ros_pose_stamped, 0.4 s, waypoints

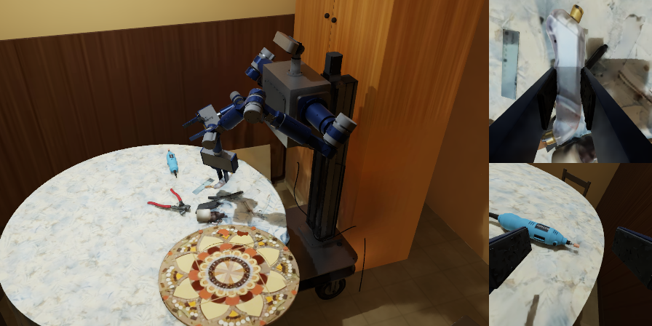R 383 -401 129, 92 -2 -38, 11 -95 30, 86. L 326 7 100, -18 -18 -97, -69 73 0, 22. Camera 789 1534 1275, -29 -77 -56, -94 35 0
right_pose: {position: {x: 0.3826, y: -0.4012, z: 0.1290}, orientation: {x: 0.821, y: 0.132, z: 0.546, w: 0.097}}
right_gripper: {position: 0.0860}
left_pose: {position: {x: 0.3260, y: 0.0067, z: 0.0999}, orientation: {x: 0.367, y: -0.921, z: 0.049, w: 0.119}}
left_gripper: {position: 0.0221}

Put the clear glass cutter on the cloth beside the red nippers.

right_pose: {position: {x: 0.3827, y: -0.4031, z: 0.1280}, orientation: {x: 0.821, y: 0.131, z: 0.546, w: 0.097}}
left_pose: {position: {x: 0.3994, y: -0.0655, z: 0.0876}, orientation: {x: 0.508, y: -0.852, z: 0.067, w: 0.112}}
left_gripper: {position: 0.0000}
